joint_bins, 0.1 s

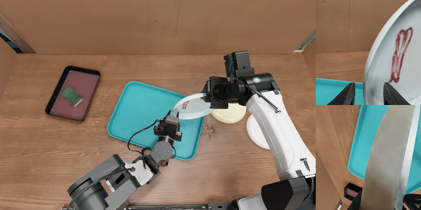R joints 9 99 94 -62 -19 100, 390 -133 232, 31 38 -87, -94 2 -33, 14. L joints -51 107 32 72 -34 -5, 344 -28 168, 95 -30 -5, -29 -95 8, 28. Camera 77 46 859, 40 -2 -91, -2 -100 1

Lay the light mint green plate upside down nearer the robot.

125 119 116 136 127 123 0 125 116 119 121 127 125 76
